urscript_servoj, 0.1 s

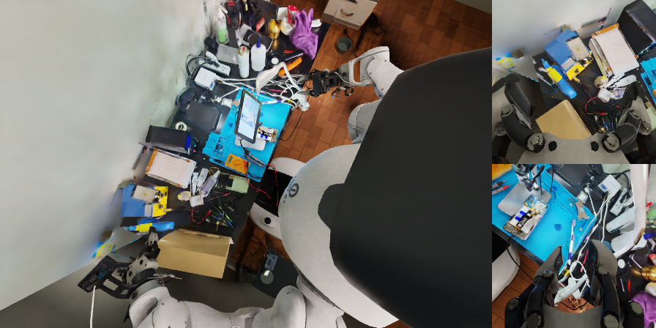R joints -150 -74 154 -133 -71 -57 -1, 210 -404 243, 77 34 -54, 58 -73 36, 32. L joints 81 -50 -111 -125 35 -4 -75, 458 345 351, 78 -22 -58, -28 -96 -1, 120. Camera 236 33 895, 5 -10 -99, -90 -44 0
servoj([-2.6183, -1.2916, 2.6868, -2.3225, -1.2354, -0.9967, -0.0089]) # right
rq_move(186) # right
servoj([1.4111, -0.8726, -1.9320, -2.1786, 0.6110, -0.0754, -1.3036]) # left
rq_move(0) # left

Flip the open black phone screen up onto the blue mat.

servoj([-2.6696, -1.3047, 2.6317, -2.3137, -1.4349, -0.9220, -0.2110]) # right
